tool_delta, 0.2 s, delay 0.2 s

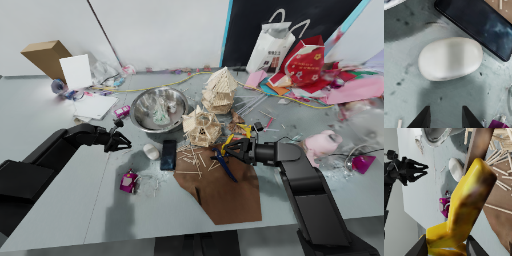R 123 411 146, -84 46 29, 48 88 -3, 30. L -309 543 217, 63 78 3, 48 -36 -80, 25. Base. Camera 650, -1 87 49, 100 1 0

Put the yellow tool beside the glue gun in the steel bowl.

R487484523508491488493 L525531503487514489506 B500500500
